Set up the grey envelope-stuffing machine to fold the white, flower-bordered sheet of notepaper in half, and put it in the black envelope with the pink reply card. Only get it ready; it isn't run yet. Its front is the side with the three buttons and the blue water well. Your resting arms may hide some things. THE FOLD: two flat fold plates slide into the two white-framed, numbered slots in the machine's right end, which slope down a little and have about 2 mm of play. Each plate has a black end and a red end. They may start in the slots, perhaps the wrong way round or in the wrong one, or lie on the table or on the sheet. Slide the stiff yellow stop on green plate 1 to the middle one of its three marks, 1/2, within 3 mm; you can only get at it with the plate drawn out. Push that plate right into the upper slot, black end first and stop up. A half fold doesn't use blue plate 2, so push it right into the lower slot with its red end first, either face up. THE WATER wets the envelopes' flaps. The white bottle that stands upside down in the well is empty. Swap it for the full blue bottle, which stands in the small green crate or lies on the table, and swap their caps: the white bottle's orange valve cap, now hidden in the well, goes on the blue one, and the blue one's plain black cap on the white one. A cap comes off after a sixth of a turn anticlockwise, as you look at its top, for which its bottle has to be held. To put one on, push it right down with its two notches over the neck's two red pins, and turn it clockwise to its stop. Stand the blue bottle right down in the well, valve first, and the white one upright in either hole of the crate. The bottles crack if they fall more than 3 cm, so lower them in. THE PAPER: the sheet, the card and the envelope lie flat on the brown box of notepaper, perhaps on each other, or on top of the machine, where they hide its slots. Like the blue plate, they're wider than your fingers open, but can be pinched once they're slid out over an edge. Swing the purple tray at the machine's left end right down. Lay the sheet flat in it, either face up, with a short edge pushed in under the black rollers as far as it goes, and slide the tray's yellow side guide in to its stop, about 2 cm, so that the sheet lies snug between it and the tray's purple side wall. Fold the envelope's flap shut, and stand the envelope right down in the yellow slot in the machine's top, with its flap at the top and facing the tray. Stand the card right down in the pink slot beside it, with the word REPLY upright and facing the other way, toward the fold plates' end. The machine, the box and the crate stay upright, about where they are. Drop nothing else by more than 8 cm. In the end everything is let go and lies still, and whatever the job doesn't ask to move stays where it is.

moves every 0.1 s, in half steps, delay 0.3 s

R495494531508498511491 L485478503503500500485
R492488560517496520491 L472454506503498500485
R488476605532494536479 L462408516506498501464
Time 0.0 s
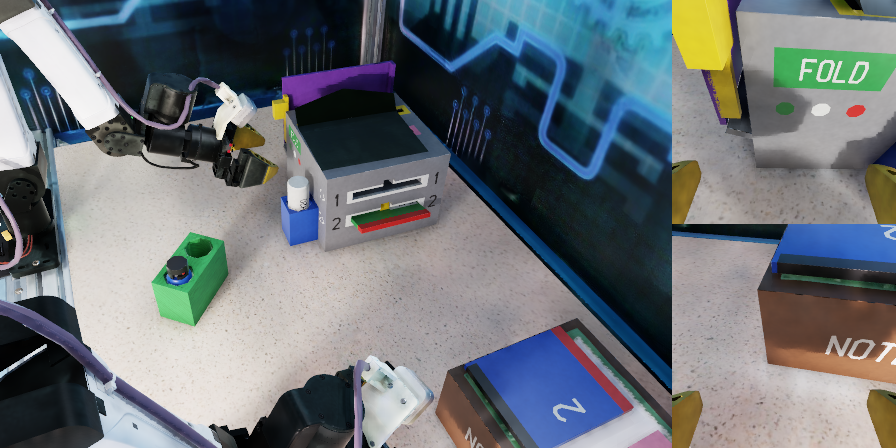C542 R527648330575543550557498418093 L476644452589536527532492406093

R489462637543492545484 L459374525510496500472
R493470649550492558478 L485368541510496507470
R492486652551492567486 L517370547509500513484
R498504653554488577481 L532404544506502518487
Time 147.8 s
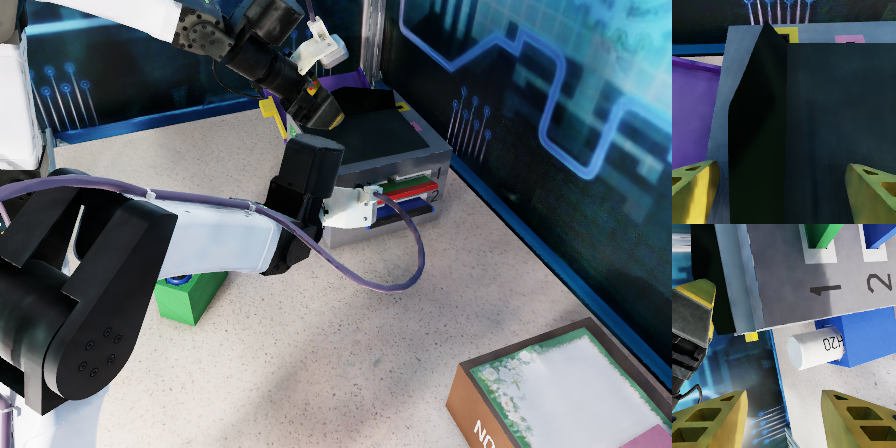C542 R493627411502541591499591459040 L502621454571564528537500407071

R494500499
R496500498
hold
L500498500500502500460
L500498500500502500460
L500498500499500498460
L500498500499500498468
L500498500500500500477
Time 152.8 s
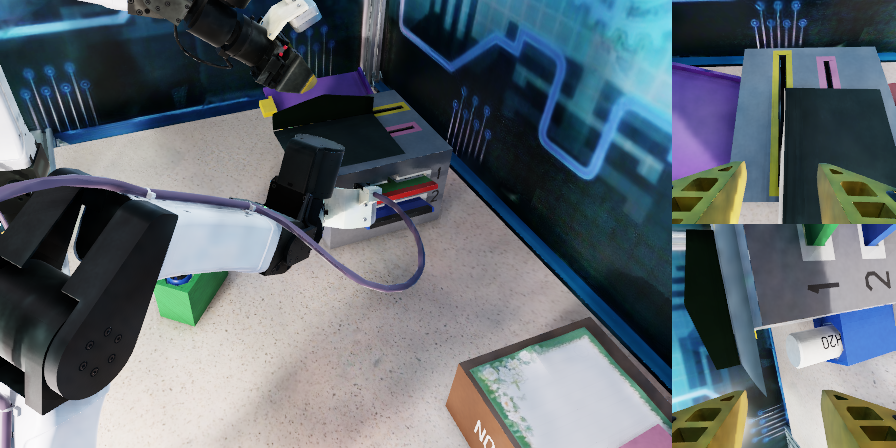C542 R493627411501541591499591459040 L492606449573562529537499407039

L401482510498502507500
L403500534498502511500
L417516549498502514500
L431524545499506516500
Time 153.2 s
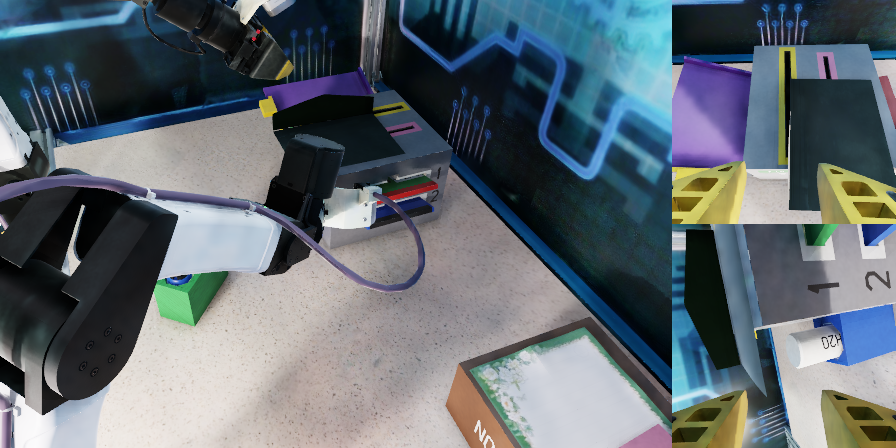C542 R493627411501541591499591459040 L480596448575559529537498407039

L460528517498512514500
L482528499498514511500
L496528488498514511500
L500526490497512510500
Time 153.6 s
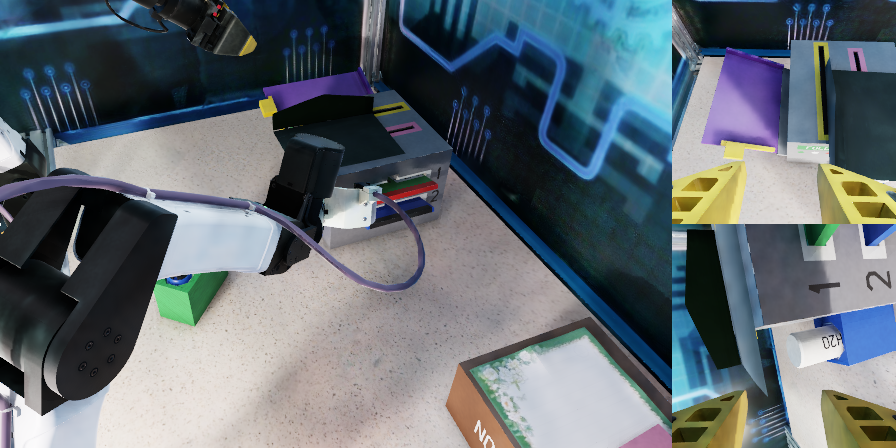C542 R493627411501541591499591459040 L468594457572560533542499409039

L501522492499510508500
L500520493498508507500
L499520496498506507500
L499516498499502506500
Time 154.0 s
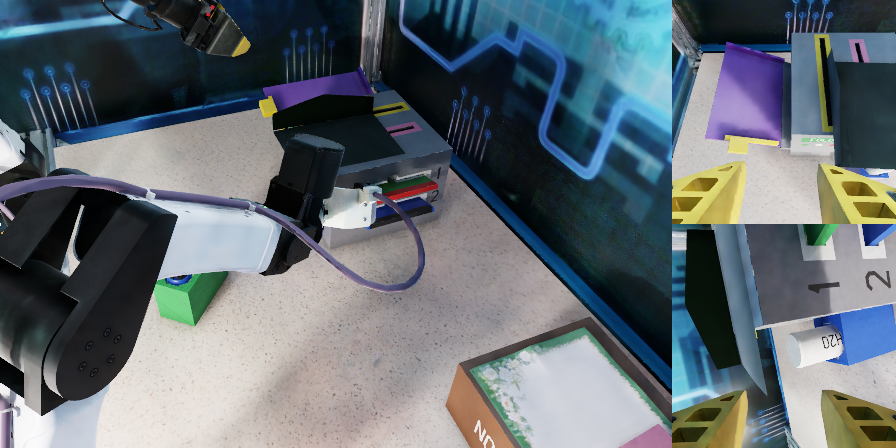C542 R493627411501541591499591459040 L468595456573562530539499408039

L501512502
L502508503
L502506503
L502506503
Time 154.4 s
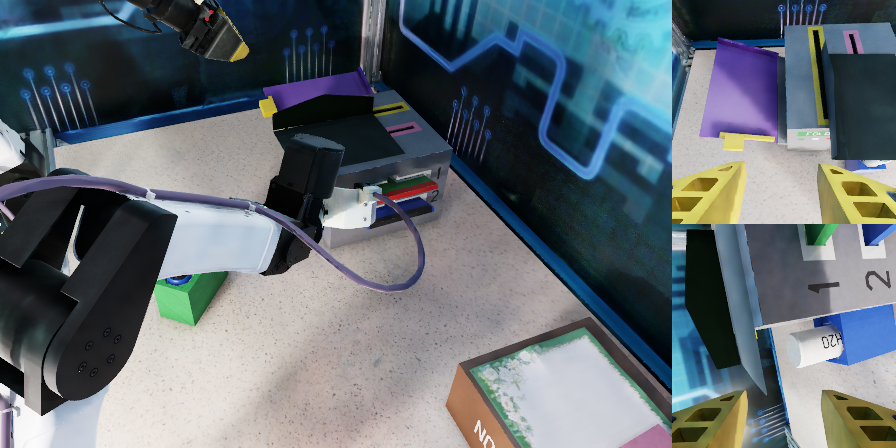C542 R493627411501541591499591459040 L467596455572563528536500407039

L502506503
L502506503
L502504503
hold
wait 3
